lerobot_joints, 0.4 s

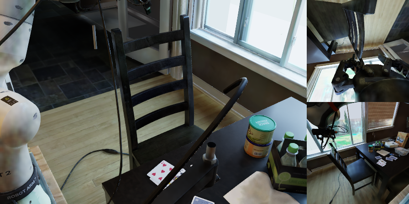R joints 29 31 10 -76 -21 132 51, 680 458 364, 44 12 -89, 3 99 14, 88. Camera 12 -609 738, 46 69 -56, 83 -56 0
{"j1.pos": 28.6, "j2.pos": 31.2, "j3.pos": 10.1, "j4.pos": -76.4, "j5.pos": -20.6, "j6.pos": 131.7, "j7.pos": 50.7, "grip.pos": 100}

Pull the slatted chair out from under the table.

{"j1.pos": 28.1, "j2.pos": 28.0, "j3.pos": 10.6, "j4.pos": -80.9, "j5.pos": -19.9, "j6.pos": 130.7, "j7.pos": 50.0, "grip.pos": 100}
